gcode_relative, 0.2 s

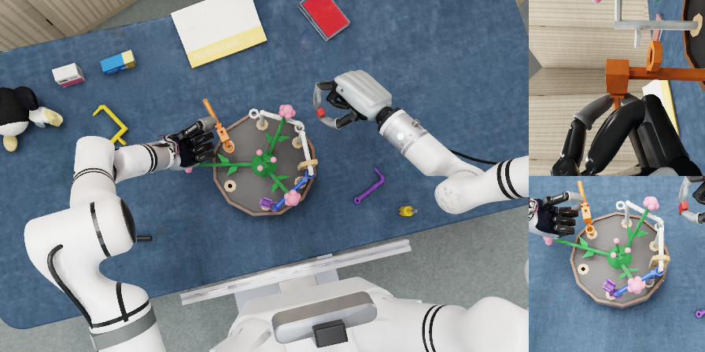R 402 -120 221, -12 85 -52, 98 20 10, 14, tips -20 103 112, -37 117 136, -30 83 79, -44 83 63, -60 81 54. L 456 96 154, 70 -72 1, 0 -1 -100, 8, tips 14 101 114, 41 112 136, 32 81 77, 43 81 61, 56 86 48. Camera 225 42 1008, 10 -2 -99, -24 -97 0

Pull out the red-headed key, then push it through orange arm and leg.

T1 G91 G1 X0.0 Y0.0 Z0.0 A0.0 B0.0 C0.0 S0.0
T2 G91 G1 X-1.5 Y-0.1 Z0.0 A0.0 B0.0 C0.0 S0.0
